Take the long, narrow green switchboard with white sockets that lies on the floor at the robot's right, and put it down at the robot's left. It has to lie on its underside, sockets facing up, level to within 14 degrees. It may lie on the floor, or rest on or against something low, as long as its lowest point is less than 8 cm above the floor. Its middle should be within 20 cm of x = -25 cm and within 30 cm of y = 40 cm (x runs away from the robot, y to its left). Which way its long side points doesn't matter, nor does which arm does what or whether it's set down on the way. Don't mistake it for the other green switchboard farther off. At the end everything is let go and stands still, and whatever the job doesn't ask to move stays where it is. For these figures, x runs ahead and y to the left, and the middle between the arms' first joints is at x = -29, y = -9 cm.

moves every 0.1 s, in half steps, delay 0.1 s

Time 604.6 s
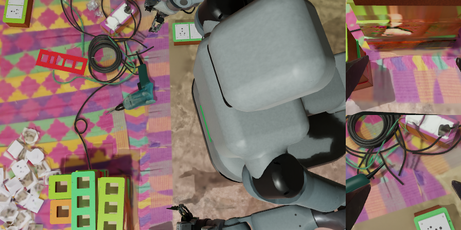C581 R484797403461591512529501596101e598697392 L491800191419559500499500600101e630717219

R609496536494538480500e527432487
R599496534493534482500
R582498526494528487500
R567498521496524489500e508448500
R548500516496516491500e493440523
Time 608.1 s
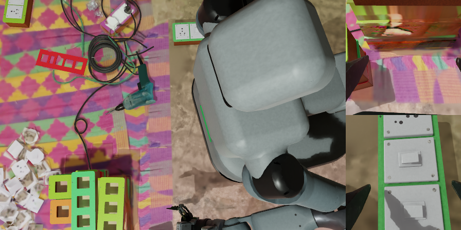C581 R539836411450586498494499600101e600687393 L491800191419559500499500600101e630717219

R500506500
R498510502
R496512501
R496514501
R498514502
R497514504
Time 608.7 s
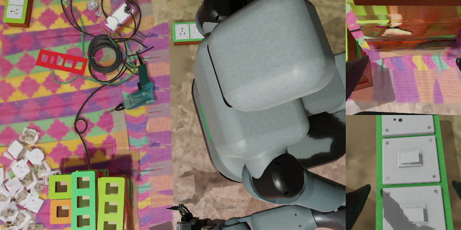C581 R538839411449586498494499600101e600689393 L491800191419559500499500600101e630717219

R497514504
R496514501
R498512500
R498514502
R496514501
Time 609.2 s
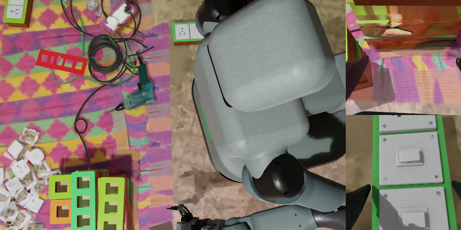C581 R538842412450586498494499600101e599693393 L491800191419559500499500600101e630717219

R496514501
R496514501
R498514502
R496512501
R498512502
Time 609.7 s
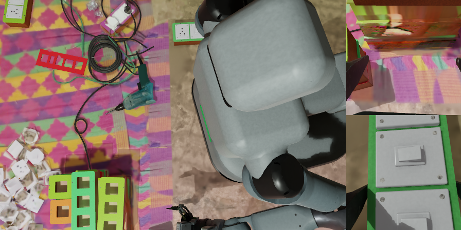C581 R537846412450586498494499600101e598696393 L491800191419559500499500600101e630717219

R496514501
R496514499
R498508500500500502460
R500502502500500500460e494500509
R504500503500500500460e494496509
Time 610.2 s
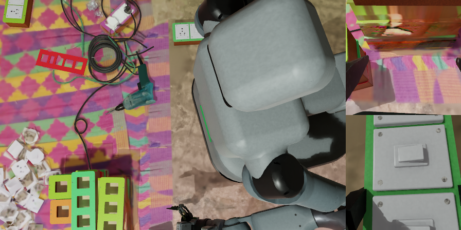C581 R536848412449586497494499600090e597698393 L491800191419559500499500600101e630717219

R502500500500500500460
R502500502500500500460
R502500502500500498460
hold
hold
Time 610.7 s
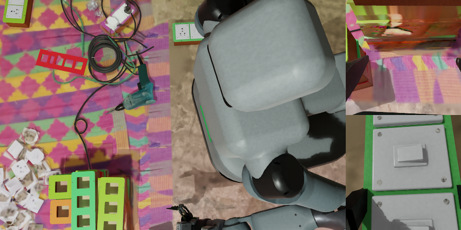C581 R536848412449586497493499600090e596697394 L491800191419559500499500600101e630717219

hold
hold
R500484502
R499468504
R486436507
R470412508
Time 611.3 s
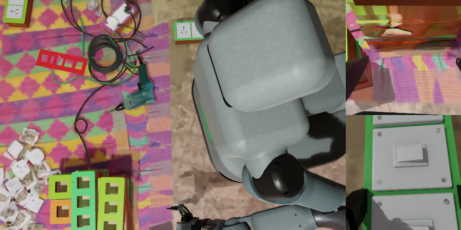C581 R538843413451587498494499600090e597691395 L491800191419559500499500600101e630717219

R443392509499500504490
R424384505499502504490
R393394495
R377408484499500506490
R364428467499498506490e492486511
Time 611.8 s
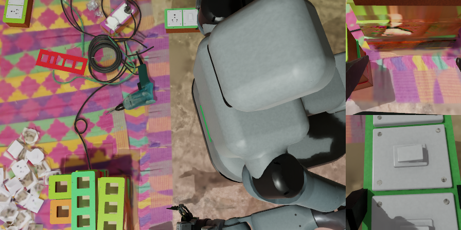C581 R521819415451587500497499600090e596675399 L491800191419559500499500600101e630717219

R361440458e490508510
R359452441499494506490
R357458431499490506490
R368468413497486505490
R376472406497484505490
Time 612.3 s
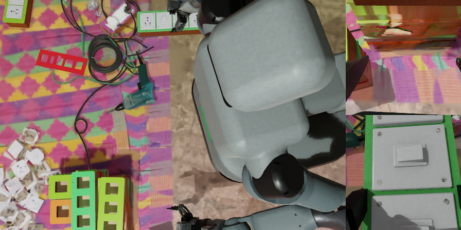C581 R491810403451587498492498600090e590679405 L491800191419559500499500600101e630717219

R391480391497480505490
R402482379497474505490e449560533
R420486368497470504490
R429486366497468505490
R442488358497464505490
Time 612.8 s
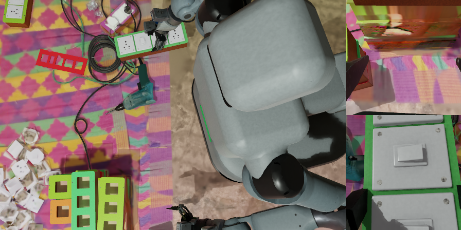C581 R471808376453587487471499596090e575692414 L491800191419559500499500600101e630717219

R453492356497460504490e395536545
R468494353497458504490e383532544
R478494353497458504490
R495500352498456502490
R499500351498456502490e388550508
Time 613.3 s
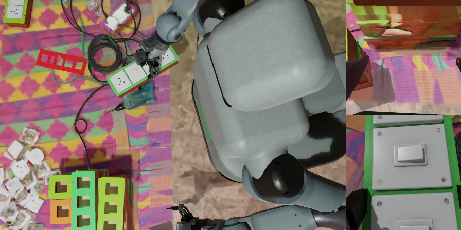C581 R465810342460587471439499579090e552703421 L491800191419559500499500600101e630717219

R511500353496456501490e393554497
R519502355495454503490
R530506357496456501490
R535510362496460501490
R541510363496464501490e387554463
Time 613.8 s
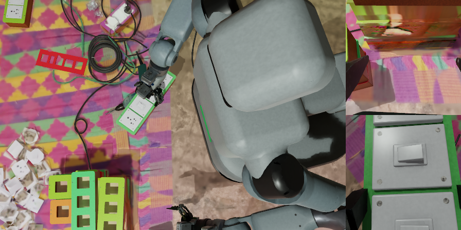C581 R472813308474587458414499551090e528718416 L491800191419559500499500600101e630717219

R547512367498466502490e341534460
R550512373499464504490
R554512372498466502490
R558512371498472500490e362536403
R554512372498474502490e373534387
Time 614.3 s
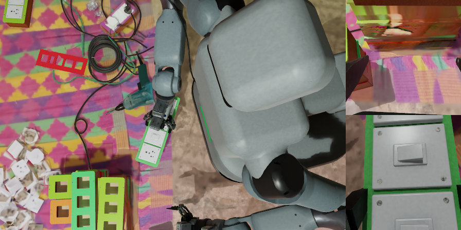C581 R486817277487587452404500527090e499729400 L491800191419559500499500600101e630717219

R555514374497476504490
R557518377497480504490
R561524377498482502490e445538367
R559526379500484500490e456534363
R552536382500486502490
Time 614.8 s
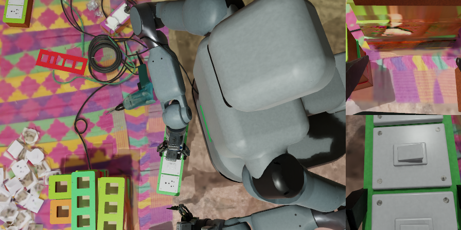C581 R501822250495587450401500511090e481739373 L491800191419559500499500600101e630717219

R553546384498488502490
R548558403498490502490
R541564418500492500490e503512394
R525568444e497502414
R511564455
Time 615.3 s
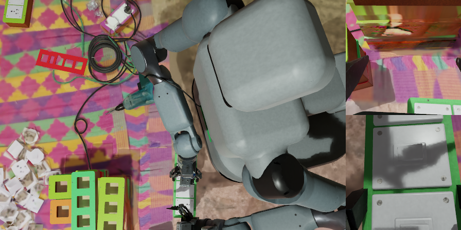C581 R515837224500586450400500501090e482746345 L491800191419559500499500600101e630717219

R503554476
R503542484
R503524486
R500514488e495496483
R500504488e491492486
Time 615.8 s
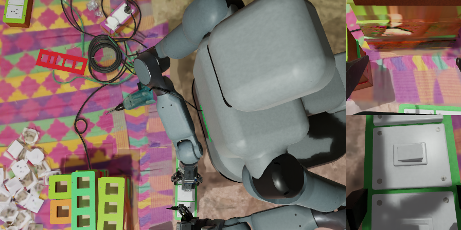C581 R515848222499587451400500502090e484747337 L491800191419559500499500600101e630717219

R500500490
R500498492
R499498494
R499498494
R499498494
R499498496
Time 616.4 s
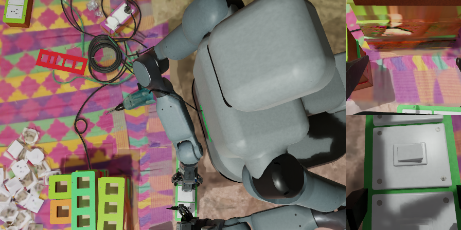C581 R515848221499587450400500502090e483747335 L491800191419559500499500600101e630717219

hold
hold
R500498498498498500514
R500498498498498500512
R498500500500500502511
hold
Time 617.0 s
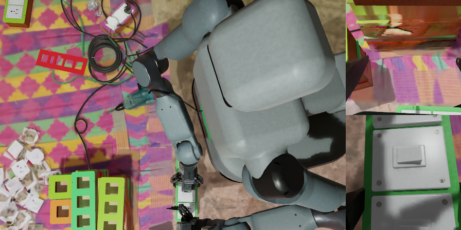C581 R515848221499586449400499501099e483746335 L491800191419559500499500600101e630717219

hold
hold
hold
R501472506
R502444513
R502412521
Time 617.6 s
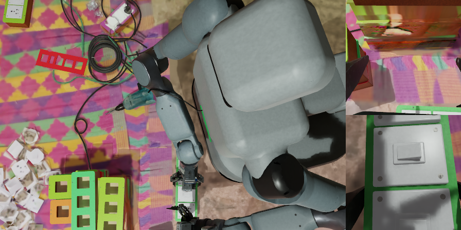C581 R515844223498587450400499501101e481745338 L491800191419559500499500600101e630717219

R502398529
R506400540
R507406546e453462542
R506444530e462468519
R501474504
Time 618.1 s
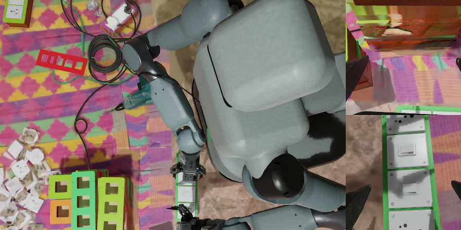C581 R515823232498586450400499501101e475741347 L491800191419559500499500600101e630717219

hold
hold
hold
hold
hold
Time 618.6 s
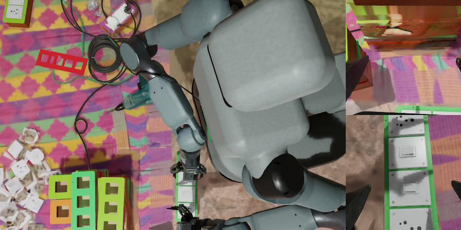C581 R515823232499586449400499501101e473739347 L491800191419559500499500600101e630717219

hold
hold
hold
hold
hold
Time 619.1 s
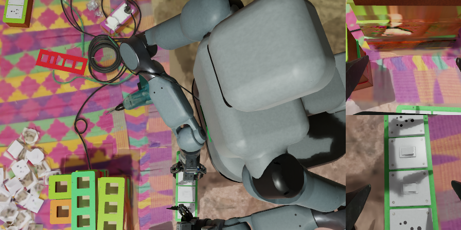C581 R515823232499586449400499501101e473739347 L491800191419559500499500600101e630717219

hold
hold
hold
hold
hold
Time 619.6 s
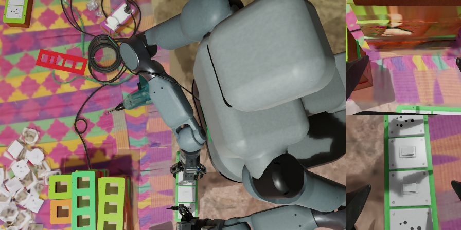C581 R515823232499586449400499501101e473739347 L491800191419559500499500600101e630717219

done
